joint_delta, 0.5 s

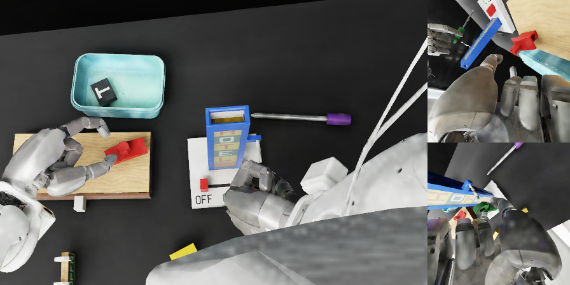R joints 123 -12 -62 123 -139 18 -35, 351 -45 160, 75 -18 -64, -14 -98 10, 17, tips -42 -83 194, -42 -109 196, -24 -79 96, -4 -83 91, 16 -88 80. L joints 61 -57 -4 80 -60 -23 23, 454 187 122, 14 -81 -57, 98 18 0, 32, tips -45 74 197, -44 113 197, -25 76 99, -5 79 94, 14 82 84. Camera 191 54 871, 31 -5 -95, -17 -99 0

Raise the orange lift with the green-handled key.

R491479510502496505509492t500500500l500500500 L502495500505500502498503t500500500i500500500
